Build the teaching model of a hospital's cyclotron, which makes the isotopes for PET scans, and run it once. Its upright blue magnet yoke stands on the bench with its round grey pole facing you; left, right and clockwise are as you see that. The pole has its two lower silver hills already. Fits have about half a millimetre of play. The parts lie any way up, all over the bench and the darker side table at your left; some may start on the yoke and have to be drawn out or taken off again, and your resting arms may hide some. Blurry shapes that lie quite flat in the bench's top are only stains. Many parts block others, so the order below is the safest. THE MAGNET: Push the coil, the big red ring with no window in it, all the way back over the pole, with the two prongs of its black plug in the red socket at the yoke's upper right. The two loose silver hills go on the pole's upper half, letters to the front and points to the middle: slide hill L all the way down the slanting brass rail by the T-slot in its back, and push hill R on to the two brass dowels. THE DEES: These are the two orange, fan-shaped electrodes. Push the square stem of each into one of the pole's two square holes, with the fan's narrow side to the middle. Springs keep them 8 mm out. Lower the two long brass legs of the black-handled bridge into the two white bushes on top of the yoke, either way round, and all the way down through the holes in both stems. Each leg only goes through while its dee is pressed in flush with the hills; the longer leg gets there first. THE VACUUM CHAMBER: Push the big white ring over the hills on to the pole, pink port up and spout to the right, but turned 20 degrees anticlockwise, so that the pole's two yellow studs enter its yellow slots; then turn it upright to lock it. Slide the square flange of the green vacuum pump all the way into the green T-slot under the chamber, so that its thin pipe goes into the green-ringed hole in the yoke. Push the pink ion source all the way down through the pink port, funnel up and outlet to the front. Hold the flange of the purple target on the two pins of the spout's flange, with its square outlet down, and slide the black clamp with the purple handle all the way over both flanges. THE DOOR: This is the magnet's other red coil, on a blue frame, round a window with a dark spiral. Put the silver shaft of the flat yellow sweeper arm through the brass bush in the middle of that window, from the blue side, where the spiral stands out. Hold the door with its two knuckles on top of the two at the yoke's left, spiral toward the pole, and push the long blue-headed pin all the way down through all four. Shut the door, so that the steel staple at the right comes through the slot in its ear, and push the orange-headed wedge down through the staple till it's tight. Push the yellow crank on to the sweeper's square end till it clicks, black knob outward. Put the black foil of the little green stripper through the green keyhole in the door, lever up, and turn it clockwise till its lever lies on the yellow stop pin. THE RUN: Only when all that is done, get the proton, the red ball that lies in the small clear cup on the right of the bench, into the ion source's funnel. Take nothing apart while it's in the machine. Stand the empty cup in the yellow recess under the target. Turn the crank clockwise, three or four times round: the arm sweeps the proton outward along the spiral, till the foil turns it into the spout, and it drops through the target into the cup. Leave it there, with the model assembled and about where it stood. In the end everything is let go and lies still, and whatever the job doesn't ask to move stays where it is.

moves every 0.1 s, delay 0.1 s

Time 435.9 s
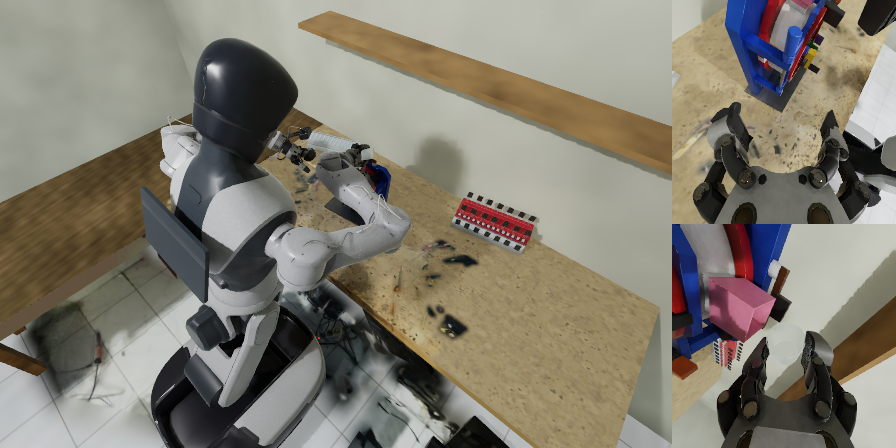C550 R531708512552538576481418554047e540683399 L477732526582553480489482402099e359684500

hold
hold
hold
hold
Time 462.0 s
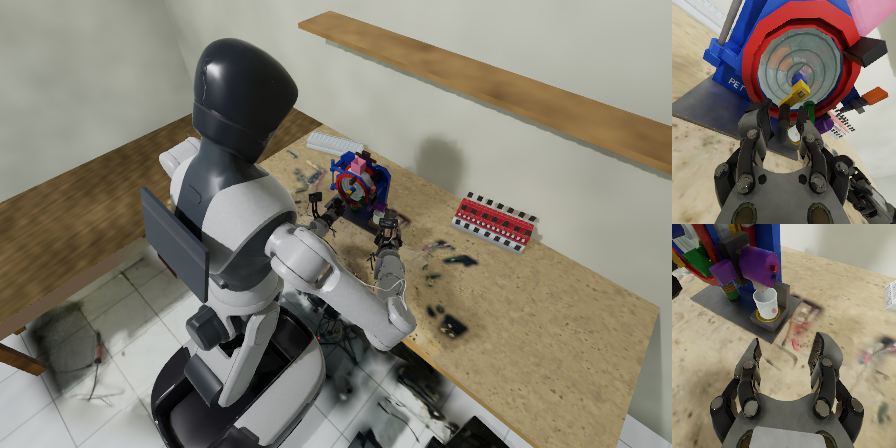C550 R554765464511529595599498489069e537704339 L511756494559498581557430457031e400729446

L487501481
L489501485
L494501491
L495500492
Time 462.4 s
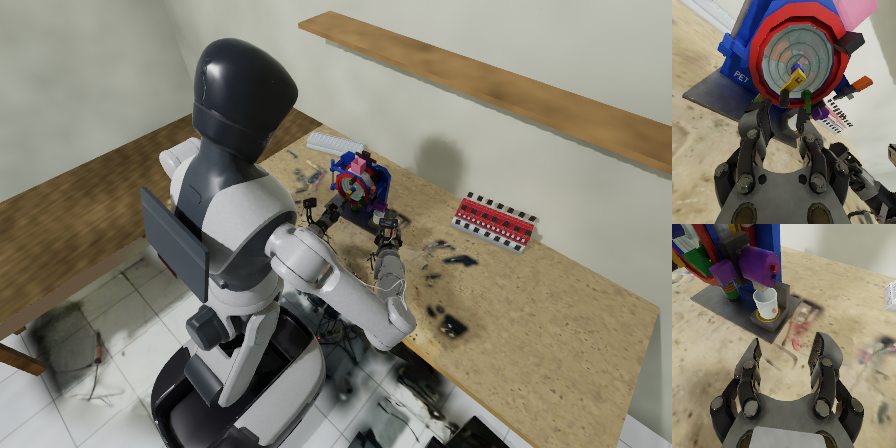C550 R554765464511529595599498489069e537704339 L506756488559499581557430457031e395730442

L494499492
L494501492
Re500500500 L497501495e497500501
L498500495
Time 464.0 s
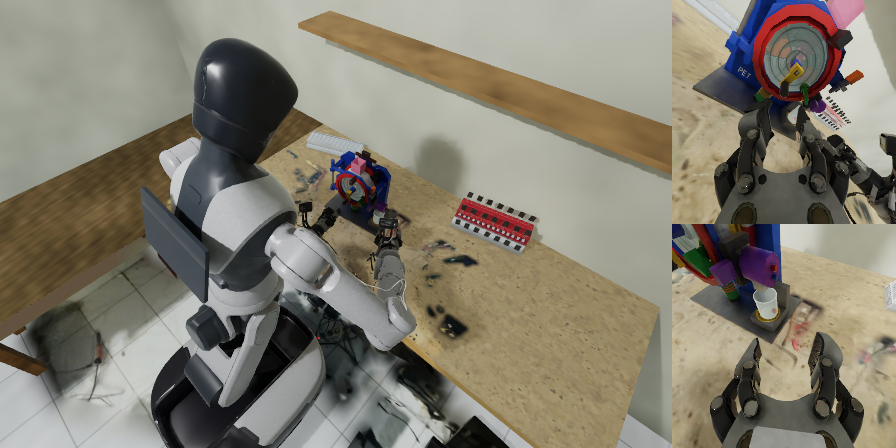C550 R554765464511529595599498489069e537704339 L502756482559499581557430457031e392730445

hold
hold
hold
hold
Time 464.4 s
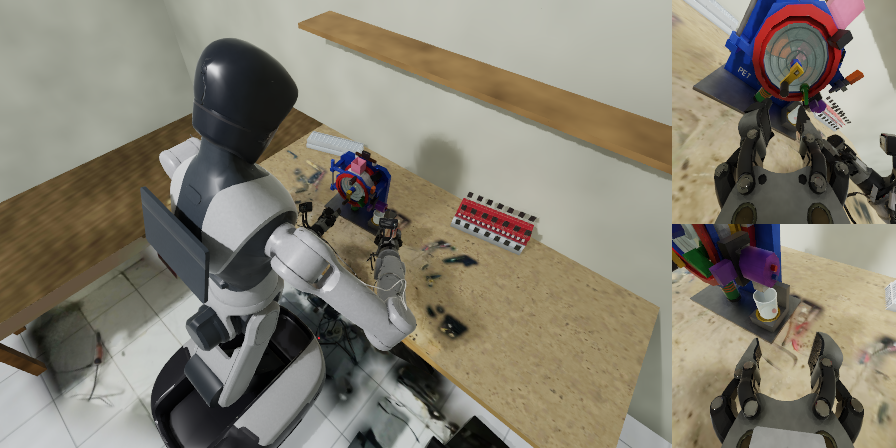C550 R554765464511529595599498489069e537704339 L502756482559499581557430457031e392730445

hold
hold
hold
hold
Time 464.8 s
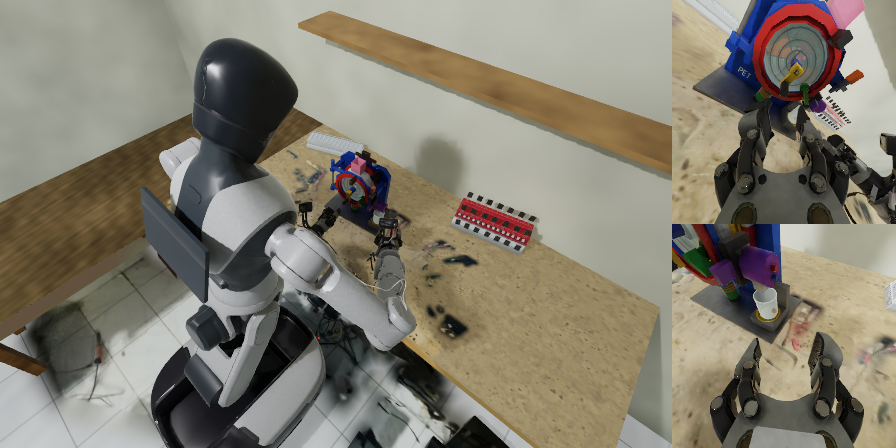C550 R554765464511529595599498489069e537704339 L502756482559499581557430457031e392730445

done
